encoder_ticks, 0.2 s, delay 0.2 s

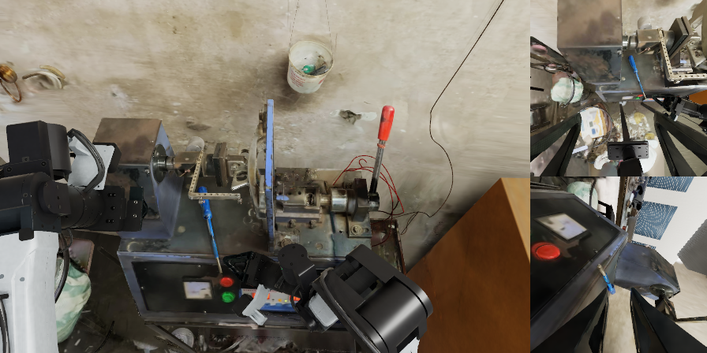R joints 40 115 30 66 -29 -114, 271 101 52, 33 90 -29, -13 35 93, 31. L joints 13 77 98 -85 6 12, 272 275 309, 45 -1 -89, -1 -100 1, 98. Camera -5 -10 861, 53 5 -85, 5 -100 -3
2498,3359,2384,2804,1721,755,31,2200,2927,3161,1084,2122,2189,98

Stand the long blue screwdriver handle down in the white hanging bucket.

2507,3427,2410,2817,1729,738,30,2200,2927,3161,1084,2122,2189,98
